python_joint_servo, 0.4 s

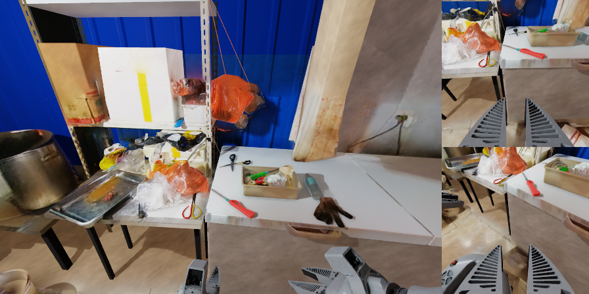R joints -101 -26 27 -157 12 -60 36, 336 -223 91, 57 37 -73, 54 -84 0, 53. L joints 99 3 29 -146 12 44 12, 377 47 70, 80 -14 -58, -17 -99 1, 37. Base. Camera 44 22 662, 90 -3 -44, -2 -100 1
right.servo_j([-1.769, -0.453, 0.473, -2.735, 0.209, -1.042, 0.628])
right.gripper.move(0.053)
left.servo_j([1.728, 0.057, 0.498, -2.552, 0.214, 0.769, 0.207])
left.gripper.move(0.037)
base.move(0.000, 0.000, 0.000)

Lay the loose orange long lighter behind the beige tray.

right.gripper.move(0.054)
left.gripper.move(0.038)
base.move(0.020, 0.002, 0.010)
